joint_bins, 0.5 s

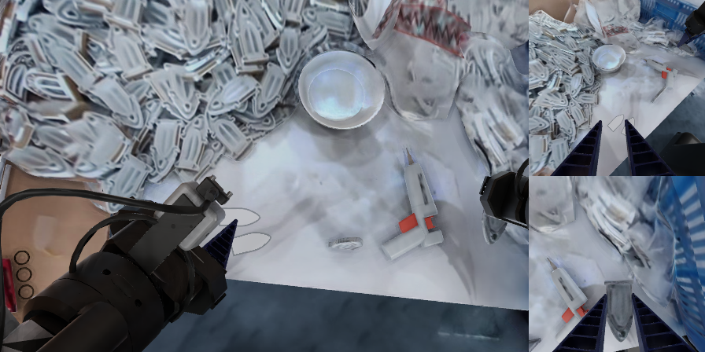R joints -24 -34 40 -115 -19 93 -25, 325 -170 75, 32 -7 -94, -22 -98 0, 32. L joints 36 71 -13 -138 26 12 74, 254 197 184, 62 -53 -57, -63 -78 3, 31. Camera 144 235 832, 23 -12 -97, 8 -99 14

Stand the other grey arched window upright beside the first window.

76 159 95 211 88 139 121 51 128 128 128 128 128 128 128 73
